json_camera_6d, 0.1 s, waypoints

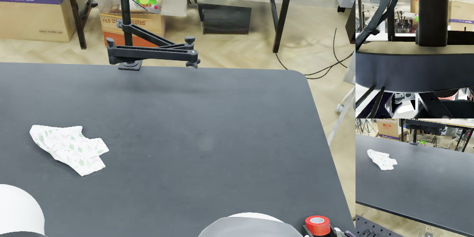R 321 253 849, -25 -52 82, -97 18 -18, 52. Camera 794, 0 -70 -71
{"arm": {"position": [0.321, 0.253, 0.849], "rotation": [0.053, 0.836, 0.547, -0.968, 0.178, -0.178], "gripper": 0.052}}

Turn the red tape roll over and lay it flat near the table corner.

{"arm": {"position": [0.320, 0.247, 0.846], "rotation": [0.048, 0.827, 0.561, -0.965, 0.183, -0.186], "gripper": 0.011}}
